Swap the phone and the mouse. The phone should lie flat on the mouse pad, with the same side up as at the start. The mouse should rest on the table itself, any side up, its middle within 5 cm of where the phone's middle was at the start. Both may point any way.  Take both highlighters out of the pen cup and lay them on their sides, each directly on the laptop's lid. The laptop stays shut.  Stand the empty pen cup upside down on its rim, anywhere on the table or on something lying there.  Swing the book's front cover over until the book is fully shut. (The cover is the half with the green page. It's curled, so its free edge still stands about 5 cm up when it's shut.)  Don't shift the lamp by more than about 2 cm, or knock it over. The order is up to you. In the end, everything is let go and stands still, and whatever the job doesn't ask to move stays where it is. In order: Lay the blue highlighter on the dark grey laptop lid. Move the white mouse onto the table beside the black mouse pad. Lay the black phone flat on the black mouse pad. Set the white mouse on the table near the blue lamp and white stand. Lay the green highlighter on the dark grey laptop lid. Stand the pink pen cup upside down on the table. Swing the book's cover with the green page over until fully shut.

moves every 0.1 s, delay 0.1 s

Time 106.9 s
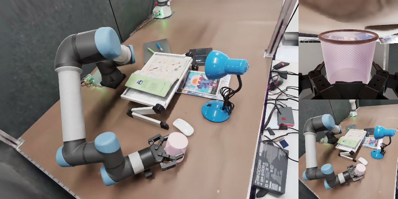C547 R502659328590515541459500591081

R499510499
R499510499
R499509499
R499509499
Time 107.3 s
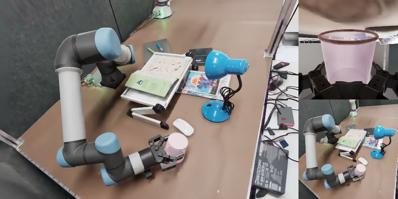C547 R502660328590515540459500591081

R499509500
R499509500
R499508500
R499508499
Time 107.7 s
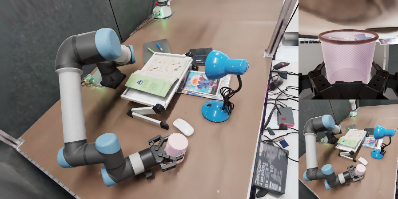C547 R502661328590515540459500591081

R499508499501500500514
R499507499
R500505499
R500502499
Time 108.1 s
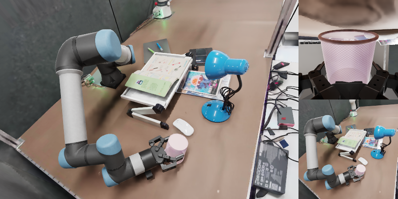C547 R502662328590515541459500591081

hold
hold
R500498499
hold
